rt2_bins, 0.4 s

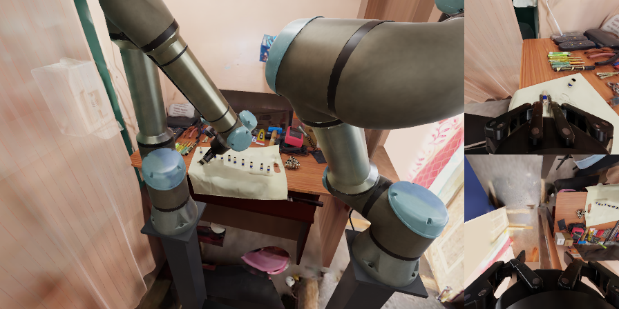R 374 -376 432, 46 0 -89, 2 100 1, 88. L 316 326 24, 9 65 -75, 99 -14 0, 12. Camera -434 2 600, 80 20 -56, 24 -97 -1

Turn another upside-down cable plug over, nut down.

0 128 128 128 128 128 128 0 127 127 125 149 125 128 255
